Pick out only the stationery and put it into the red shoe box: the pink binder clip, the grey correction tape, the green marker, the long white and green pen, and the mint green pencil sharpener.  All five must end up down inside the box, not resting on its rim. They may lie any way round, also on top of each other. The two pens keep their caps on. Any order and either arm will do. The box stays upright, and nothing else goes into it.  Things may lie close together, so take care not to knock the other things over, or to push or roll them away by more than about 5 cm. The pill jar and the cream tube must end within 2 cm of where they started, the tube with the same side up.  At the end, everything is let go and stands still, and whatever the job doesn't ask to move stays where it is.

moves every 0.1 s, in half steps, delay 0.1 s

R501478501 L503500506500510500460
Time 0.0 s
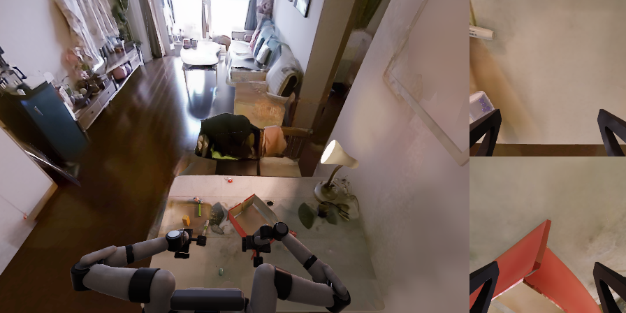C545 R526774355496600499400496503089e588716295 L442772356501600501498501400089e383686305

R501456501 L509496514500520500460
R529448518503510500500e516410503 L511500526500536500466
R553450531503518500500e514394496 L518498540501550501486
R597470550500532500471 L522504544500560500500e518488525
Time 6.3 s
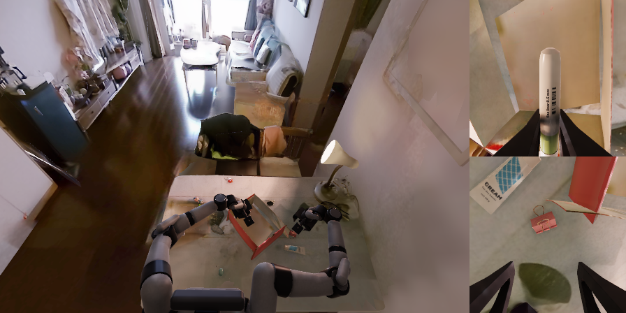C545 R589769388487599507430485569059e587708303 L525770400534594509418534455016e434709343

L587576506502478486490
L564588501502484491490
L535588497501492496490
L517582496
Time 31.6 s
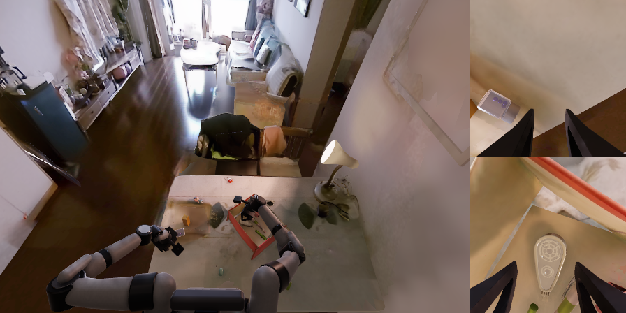C545 R516780409463593494535520591050e560717330 L422770358504600500438502422029e382674290

R487396458503470494500
R477438430500454492500
R472466415501442487500
R465494404504436487500e526446477
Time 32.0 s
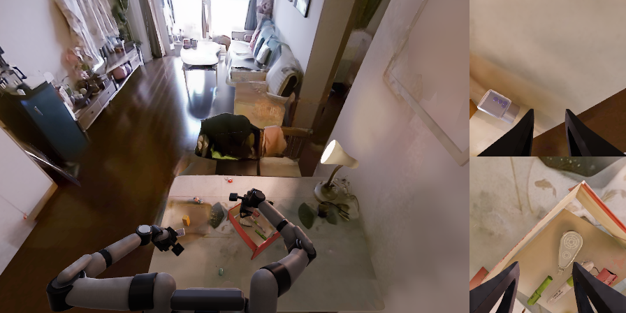C545 R510765398471595486506516598050e566706328 L422770358504600500438502422029e382674290

R465506404506434487500e523448478
R469510410509434490500
R466514412511432491500
R466526407511434491500
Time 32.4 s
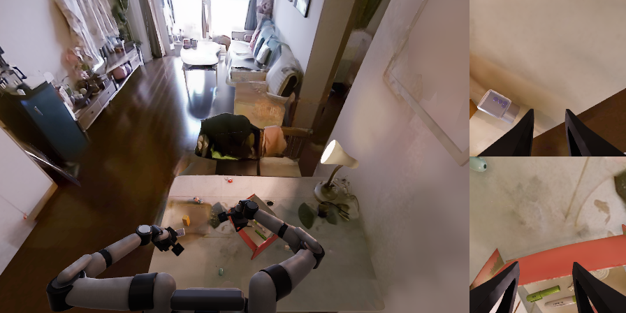C545 R501767379487598482459511590050e570699324 L422770358504600500438502422029e382674290

R463530404512434492500
R461528406513432495500e501478490
R461528408513432498500e497480494
R460528413514434499500
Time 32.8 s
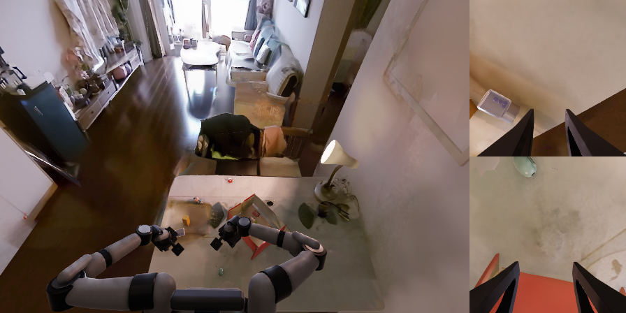C545 R492773359499599488421506560050e570697322 L422770358504600500438502422029e382674290

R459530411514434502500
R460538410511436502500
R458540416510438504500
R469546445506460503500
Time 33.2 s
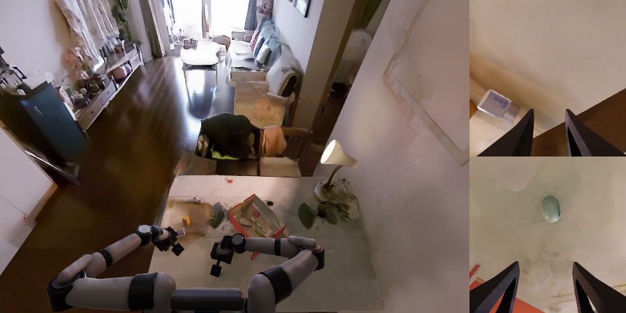C545 R486780344501600497403502525050e569698322 L422770358504600500438502422029e382674290

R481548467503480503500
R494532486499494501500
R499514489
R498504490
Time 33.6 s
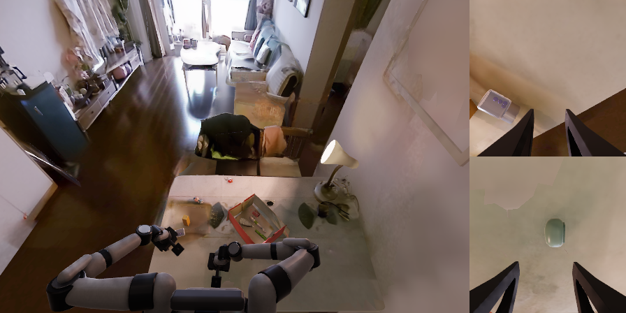C545 R483786339500600500401500510050e567701324 L422770358504600500438502422029e382674290

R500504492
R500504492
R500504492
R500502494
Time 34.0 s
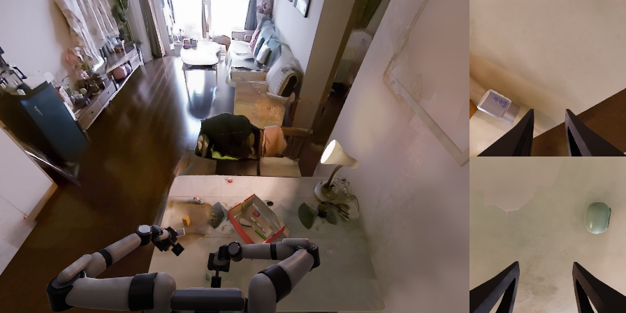C545 R482787339500600500401500510050e567702324 L422770358504600500438502422029e382674290

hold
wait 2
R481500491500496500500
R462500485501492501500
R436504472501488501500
